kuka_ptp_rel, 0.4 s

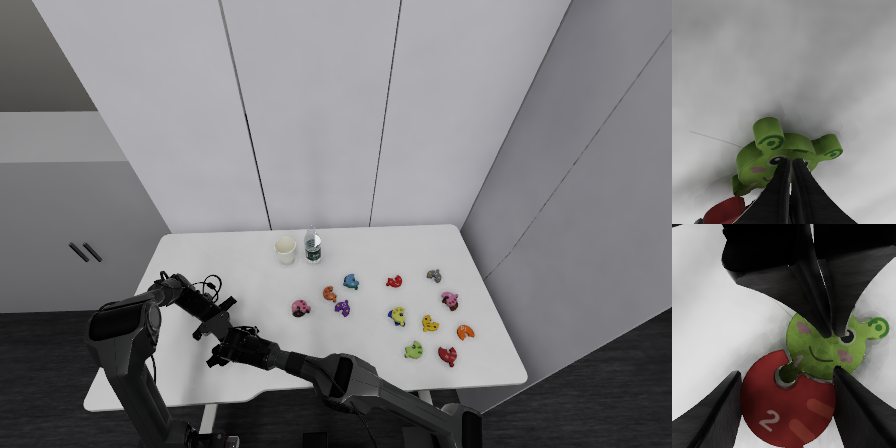R joints 71 156 -145 -13 62 34, 253 259 30, 34 34 -88, 64 -77 -5, 48. L joints 13 117 -65 -31 65 -9, 303 271 27, -19 -51 -84, 67 -69 27, 0. Camera -81 -15 880, 69 -4 -72, -5 -100 1

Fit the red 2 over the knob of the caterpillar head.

R: PTP_REL {A1 -0.07, A2 -0.27, A3 0.86, A4 -0.04, A5 -0.56, A6 0.07}
R: GRIP(37.9)
